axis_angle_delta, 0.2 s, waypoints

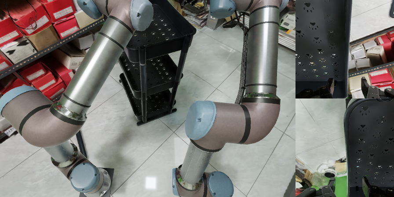R 707 -127 815, 60 26 -76, -41 91 -1, 53. L 635 210 813, 58 27 -76, -43 90 -1, 52. Camera -97 14 1209, 55 3 -83, 6 -100 0

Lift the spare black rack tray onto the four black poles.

done
